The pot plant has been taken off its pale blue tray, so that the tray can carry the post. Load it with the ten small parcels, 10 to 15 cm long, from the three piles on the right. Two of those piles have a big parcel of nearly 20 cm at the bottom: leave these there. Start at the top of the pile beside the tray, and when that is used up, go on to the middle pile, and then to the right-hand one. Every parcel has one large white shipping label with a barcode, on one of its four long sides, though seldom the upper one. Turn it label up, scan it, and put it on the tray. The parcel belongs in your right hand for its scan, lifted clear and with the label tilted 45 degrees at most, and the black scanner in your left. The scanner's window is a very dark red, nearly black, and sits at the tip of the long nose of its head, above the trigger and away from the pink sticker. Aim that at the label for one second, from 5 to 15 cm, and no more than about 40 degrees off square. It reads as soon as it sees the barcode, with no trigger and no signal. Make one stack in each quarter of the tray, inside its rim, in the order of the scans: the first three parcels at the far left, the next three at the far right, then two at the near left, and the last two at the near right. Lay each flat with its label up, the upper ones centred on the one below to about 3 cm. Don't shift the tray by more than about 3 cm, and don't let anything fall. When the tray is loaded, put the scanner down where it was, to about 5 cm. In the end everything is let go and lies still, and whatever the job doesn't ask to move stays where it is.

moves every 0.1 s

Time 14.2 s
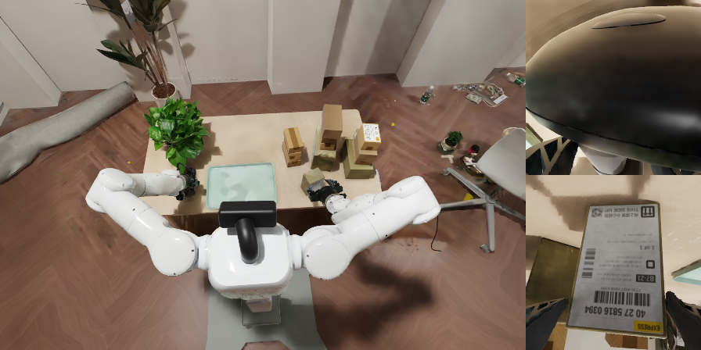C561 R557788401479556580405508469081e600682329 L404812416503586550400500507048e383690342

R501504504500498501500
R501504503499498502500
R499504504498497503500
R497504505498495503500
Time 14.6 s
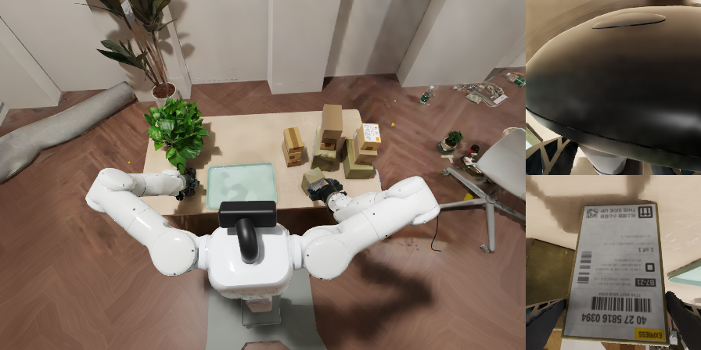C561 R557790402474557578406505465081e600683329 L404812416503586550400500507048e383690342

R498503503500497502500
R501502501
hold
hold
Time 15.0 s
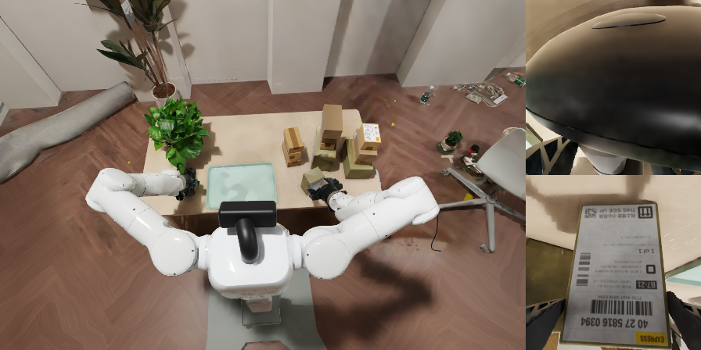C561 R556790403471557577407504462081e600684330 L404812416503586550400500507048e383690342

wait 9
R498502502
R497503504499499501500
R494507507498497502500
R492510510498496502500
